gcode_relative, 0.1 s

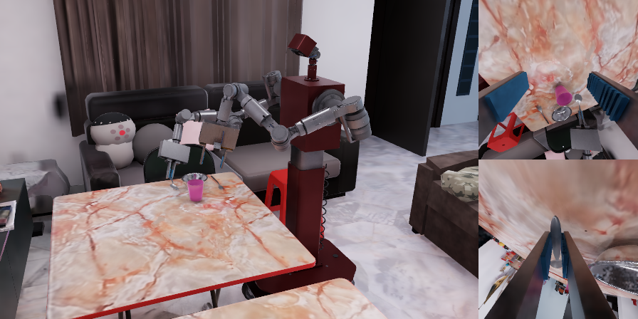R 612 -240 50, 33 52 -79, -92 -1 -39, 11. L 508 135 237, 23 -9 -97, 94 -25 25, 74. Camera 958 1674 834, -32 -88 -34, -94 35 0

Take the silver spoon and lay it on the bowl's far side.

T1 G91 G1 X1.4 Y-0.4 Z-4.2 A0.0 B0.4 C-0.1 S0.0
T2 G91 G1 X0.0 Y0.0 Z0.0 A0.0 B0.0 C0.0 S73.8
